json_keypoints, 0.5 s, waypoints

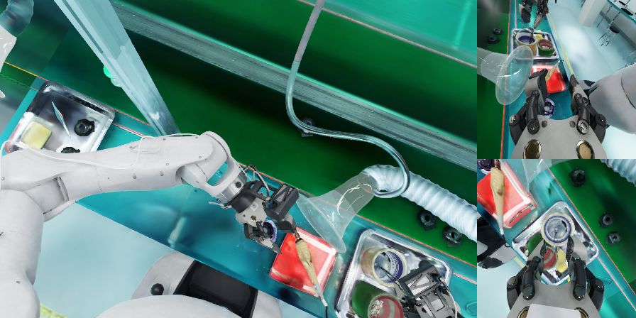R 284 -356 135, 38 41 -83, 79 -61 5, 40. L 256 -68 184, -33 -90 -29, -93 25 27, 39. Camera 231 25 907, 20 9 -98, 40 -92 0
{"right": {"points": [239.2, -406.0, 234.9, 260.9, -338.1, 133.9, 308.0, -374.7, 137.0]}, "left": {"points": [294.9, 39.5, 218.8, 228.5, -61.0, 191.5, 283.3, -75.7, 175.9]}}

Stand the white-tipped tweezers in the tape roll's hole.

{"right": {"points": [226.8, -419.5, 294.6, 249.1, -351.3, 193.9, 296.2, -388.1, 197.2]}, "left": {"points": [294.9, 39.5, 218.9, 227.9, -60.9, 191.7, 283.8, -75.9, 175.8]}}
